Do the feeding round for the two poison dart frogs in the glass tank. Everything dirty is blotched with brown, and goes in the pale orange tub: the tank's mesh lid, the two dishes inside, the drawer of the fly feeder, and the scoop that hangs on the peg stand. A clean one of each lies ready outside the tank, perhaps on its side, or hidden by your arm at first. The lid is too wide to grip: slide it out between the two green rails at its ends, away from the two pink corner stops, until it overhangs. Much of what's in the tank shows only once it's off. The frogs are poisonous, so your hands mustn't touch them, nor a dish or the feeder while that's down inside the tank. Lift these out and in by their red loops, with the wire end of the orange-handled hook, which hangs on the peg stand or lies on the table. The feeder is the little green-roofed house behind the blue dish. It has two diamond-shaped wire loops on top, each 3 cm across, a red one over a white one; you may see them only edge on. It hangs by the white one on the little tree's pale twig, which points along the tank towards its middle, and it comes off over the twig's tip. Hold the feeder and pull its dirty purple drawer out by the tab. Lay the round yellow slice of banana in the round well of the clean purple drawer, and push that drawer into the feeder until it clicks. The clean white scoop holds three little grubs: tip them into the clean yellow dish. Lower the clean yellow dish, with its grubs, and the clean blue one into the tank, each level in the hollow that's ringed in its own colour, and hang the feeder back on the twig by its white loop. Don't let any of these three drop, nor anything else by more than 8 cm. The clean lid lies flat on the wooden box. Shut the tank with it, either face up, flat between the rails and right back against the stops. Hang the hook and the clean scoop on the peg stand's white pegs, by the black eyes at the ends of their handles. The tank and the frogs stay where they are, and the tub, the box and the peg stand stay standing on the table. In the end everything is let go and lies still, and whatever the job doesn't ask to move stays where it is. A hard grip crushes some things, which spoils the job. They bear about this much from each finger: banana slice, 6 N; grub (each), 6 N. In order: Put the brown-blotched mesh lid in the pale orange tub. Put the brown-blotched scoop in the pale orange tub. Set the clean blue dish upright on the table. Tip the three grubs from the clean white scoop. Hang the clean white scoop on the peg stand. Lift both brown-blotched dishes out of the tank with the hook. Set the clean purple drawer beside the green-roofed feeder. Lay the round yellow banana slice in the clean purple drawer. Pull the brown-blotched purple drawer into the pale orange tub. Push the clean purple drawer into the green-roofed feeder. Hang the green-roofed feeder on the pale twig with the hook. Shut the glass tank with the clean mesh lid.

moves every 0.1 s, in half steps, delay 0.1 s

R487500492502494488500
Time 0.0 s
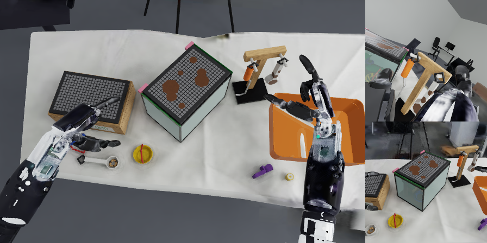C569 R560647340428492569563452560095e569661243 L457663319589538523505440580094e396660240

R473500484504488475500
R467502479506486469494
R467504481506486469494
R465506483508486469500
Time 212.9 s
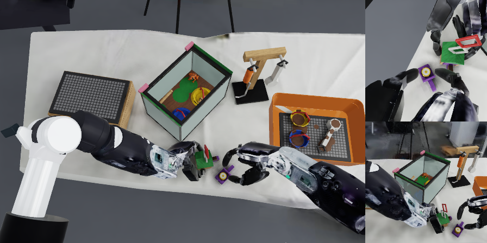C569 R528679290441579482470499595027e595625242 L512691299576564505493500600039e446609290

R484512531510502468500
R482512531510502468500
R487506520505502481500
R488506516504500483500
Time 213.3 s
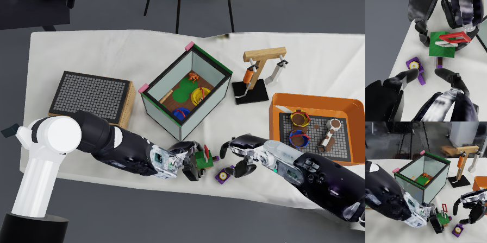C569 R526682295458590488473500596027e592624247 L512691299576564505493500600039e446609290

R492510517505502479500
R488508518507500481500
R492506513504500487500
R492504511503500490500
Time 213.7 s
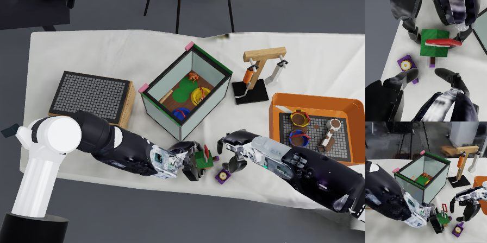C569 R525683299471595493474500597027e588623253 L512691299576564505493500600039e446609290

R493504509503502490500
R493504509503500490500
R493506509503500490500
R493506509503500490500
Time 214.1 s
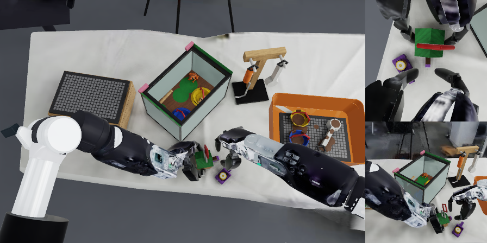C569 R524684301478597495476500597027e586623256 L512691299576564505493500600039e446609290

R493504507503500492500e486484518
R497502505e492484513
R499500504
R498502500
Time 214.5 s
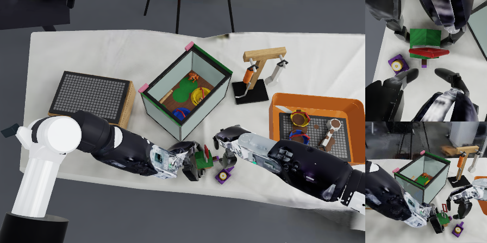C569 R523685302483598496476499597027e584621258 L512691299576564505493500600039e446609290

hold
hold
R496512499
R496520499
R497522496500502500500
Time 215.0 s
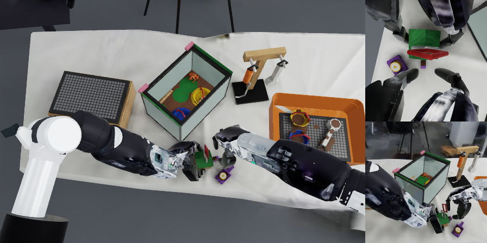C569 R523686303483598497476499597027e584621259 L512691299576564505493500600039e446609290

R497520496
R497518496
R497516496
R499514496
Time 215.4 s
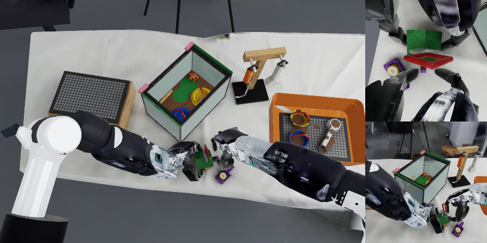C569 R522689302483598497477499597027e583623259 L512691299576564505493500600039e446609290

R500514498
R498514498
R498510498
R500506498
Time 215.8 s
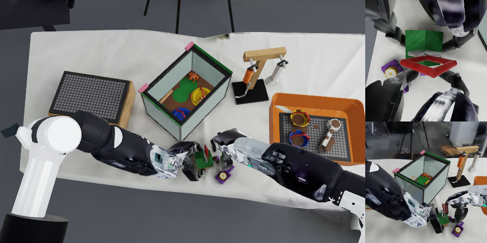C569 R522691302483598497477499597027e582625259 L512691299576564505493500600039e446609290

R502504498
R500504498498500500471
R500504498498500500471
R500502498500500500492
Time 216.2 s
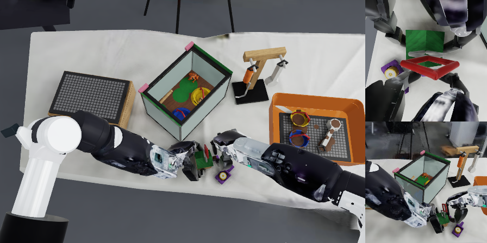C569 R522692302483598496477499597012e582625259 L512691299576564505493499600039e446609290

hold
hold
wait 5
R508498503
R517498506
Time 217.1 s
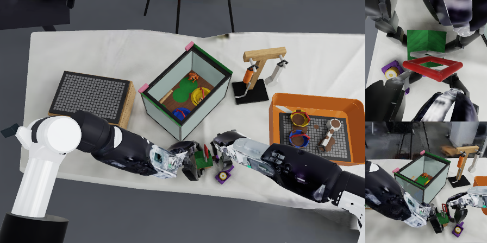C569 R522692302483598496477500597006e582625259 L512691299576564505493499600039e446609290

R534498509
R546500513
R555494516501506496500 L494504501
R548490513501506496500 L494504501
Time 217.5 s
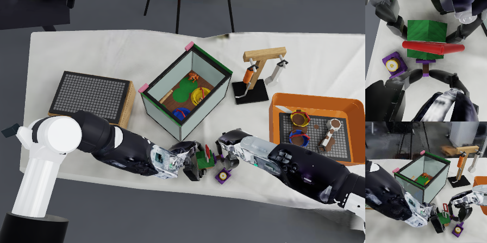C569 R527691303482598496476500597006e584624257 L513690299577564505494500600039e446609290

R527488508 L496502503
R517492506 L497500505
R512478502 L499500504
R510464503
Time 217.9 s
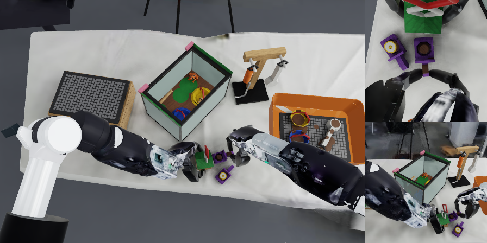C569 R532690304483598497477499597006e587622255 L512691298577564505494500600039e446609290

R507472503
R502490502
hold
hold
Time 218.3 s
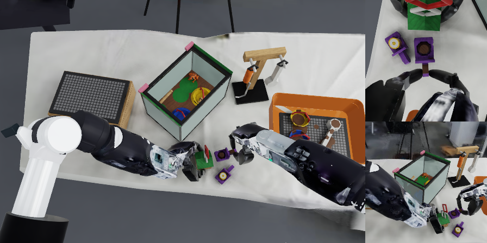C569 R534686305483598497477499597006e588619254 L512691299576564505494500600039e446609290

R519484505498502500500
R536468509498506500500
R565452517502512500500
R582446520502514500500
R582454520500514498500
